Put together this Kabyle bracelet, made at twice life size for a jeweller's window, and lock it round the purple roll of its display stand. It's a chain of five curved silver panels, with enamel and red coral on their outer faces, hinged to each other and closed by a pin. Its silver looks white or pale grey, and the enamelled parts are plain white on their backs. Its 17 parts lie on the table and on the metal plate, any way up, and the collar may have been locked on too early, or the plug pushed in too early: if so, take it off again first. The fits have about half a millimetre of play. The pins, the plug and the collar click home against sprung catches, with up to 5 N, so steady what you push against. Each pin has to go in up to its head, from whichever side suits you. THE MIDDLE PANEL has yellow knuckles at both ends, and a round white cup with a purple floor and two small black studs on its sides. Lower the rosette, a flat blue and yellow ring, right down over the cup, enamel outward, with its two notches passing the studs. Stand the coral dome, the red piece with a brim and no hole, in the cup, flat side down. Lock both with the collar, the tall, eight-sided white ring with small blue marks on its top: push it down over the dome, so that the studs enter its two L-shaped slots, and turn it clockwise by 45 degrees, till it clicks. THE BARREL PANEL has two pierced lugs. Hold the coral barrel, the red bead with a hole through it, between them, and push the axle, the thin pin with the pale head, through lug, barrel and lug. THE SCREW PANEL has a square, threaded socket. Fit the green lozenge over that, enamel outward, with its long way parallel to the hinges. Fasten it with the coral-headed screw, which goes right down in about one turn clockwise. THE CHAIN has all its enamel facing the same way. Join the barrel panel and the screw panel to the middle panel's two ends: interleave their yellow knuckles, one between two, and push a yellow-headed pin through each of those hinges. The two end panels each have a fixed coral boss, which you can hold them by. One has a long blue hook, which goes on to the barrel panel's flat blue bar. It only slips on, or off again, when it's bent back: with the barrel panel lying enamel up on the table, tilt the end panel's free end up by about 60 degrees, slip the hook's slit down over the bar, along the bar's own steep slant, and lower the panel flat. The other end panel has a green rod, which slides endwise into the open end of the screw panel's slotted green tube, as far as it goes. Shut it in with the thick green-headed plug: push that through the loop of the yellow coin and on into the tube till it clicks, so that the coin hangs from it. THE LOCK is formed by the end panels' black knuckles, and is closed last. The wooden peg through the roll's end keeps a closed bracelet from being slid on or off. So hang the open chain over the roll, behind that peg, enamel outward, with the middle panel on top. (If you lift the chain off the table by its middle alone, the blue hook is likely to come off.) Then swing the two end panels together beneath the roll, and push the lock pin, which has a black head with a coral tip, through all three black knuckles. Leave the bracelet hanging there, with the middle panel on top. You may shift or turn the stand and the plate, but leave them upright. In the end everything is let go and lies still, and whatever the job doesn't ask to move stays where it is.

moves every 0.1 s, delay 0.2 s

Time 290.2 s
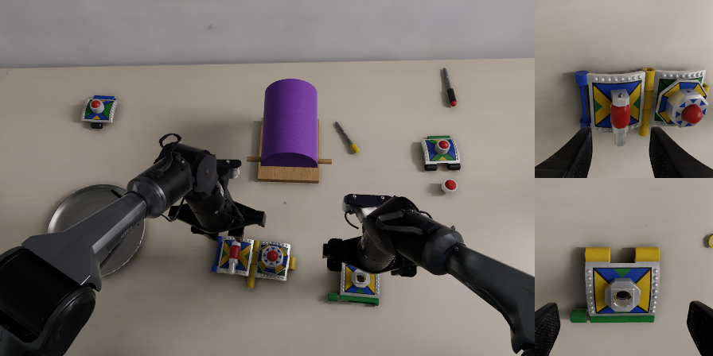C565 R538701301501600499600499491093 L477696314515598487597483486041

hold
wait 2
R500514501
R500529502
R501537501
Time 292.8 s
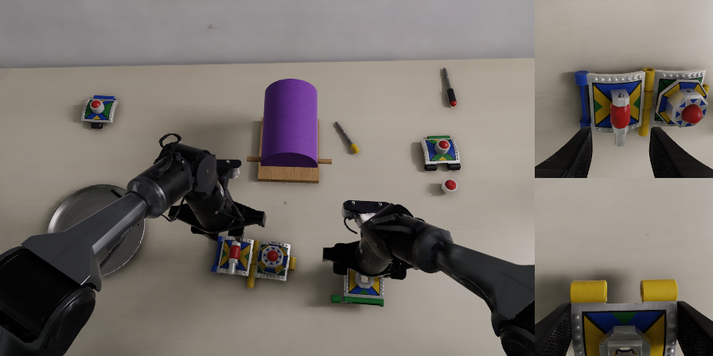C565 R539707302501600500600499490072 L477696314515598487597483486041

R496492503
R496492503
R496492504
R496493503
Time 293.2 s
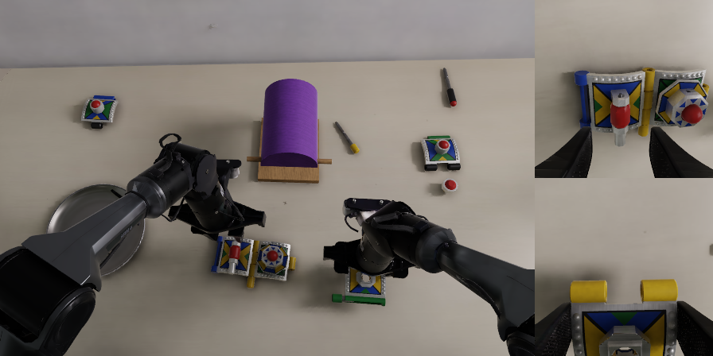C565 R539706302501600499600499490072 L477696314515598487597483486041

R497496502
R499498500
hold
hold
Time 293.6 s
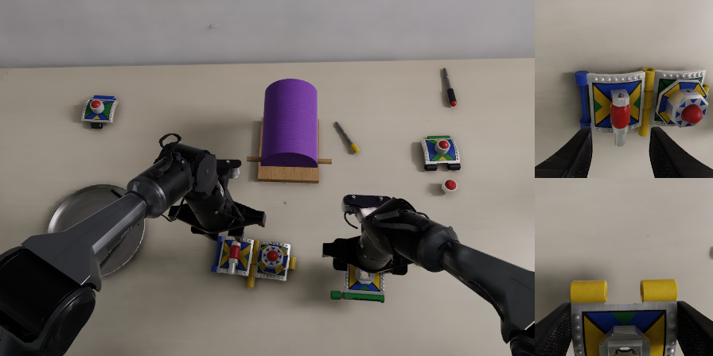C565 R538705303501600501600499491072 L477696314515598487597483486041

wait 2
R496501500500492500490 L492494501503502499540
R492502501501484500490 L484488502506503498540
R488503502501478500490 L477484503508504498540
R486504502501476500490 L475483504509504497525
